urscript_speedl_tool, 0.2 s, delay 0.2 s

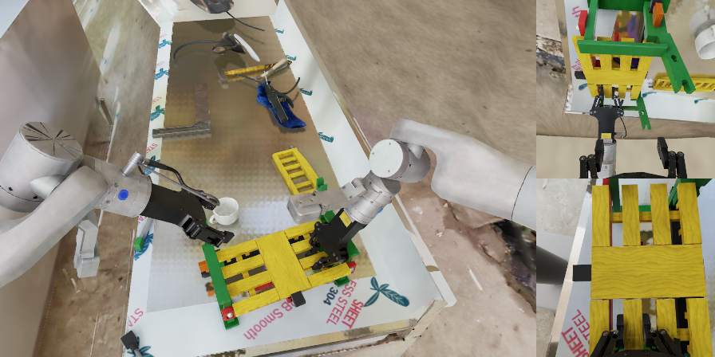R 94 597 343, -46 87 -18, -36 0 93, 21. L -83 439 321, 63 73 26, -42 4 90, 66. Camera 694, 0 73 68, 100 0 0

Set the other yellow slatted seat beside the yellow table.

speedl(in_tool([0.001, -0.002, 0.001, -0.02, -0.01, -0.01]), a=5) # right
rq_move(124) # right
speedl(in_tool([0.000, 0.000, 0.000, 0.00, 0.00, 0.00]), a=5) # left
rq_move(10) # left
